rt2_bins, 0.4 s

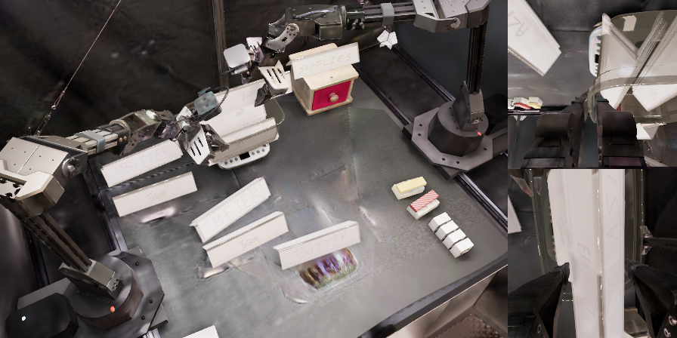R 265 -2 189, 19 35 -92, 98 -4 19, 62. L 202 106 119, -5 -71 -70, 100 -7 -1, 3. Camera -388 331 928, 50 -26 -82, -46 -89 0

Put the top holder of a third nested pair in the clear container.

0 147 149 111 126 127 128 171 128 128 128 128 128 128 255
